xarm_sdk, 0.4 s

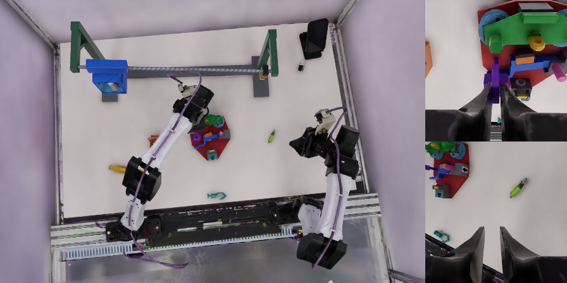R 240 -289 184, 62 49 -61, 18 -85 -49, 20. L 337 45 96, 16 0 -99, 7 -100 1, 8. Camera 40 21 1391, 19 -3 -98, -10 -99 1
right.set_servo_cartesian([239.7, -289.4, 183.8, -141.4, -38.2, -14.1])
right.set_gripper_position(194)
left.set_servo_cartesian([336.8, 44.7, 96.3, 179.3, -8.9, 4.3])
left.set_gripper_position(76)

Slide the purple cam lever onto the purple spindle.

right.set_servo_cartesian([239.6, -289.3, 183.9, -141.4, -38.1, -14.0])
left.set_servo_cartesian([339.3, 44.1, 97.5, 179.1, -9.9, 4.1])
left.set_gripper_position(0)
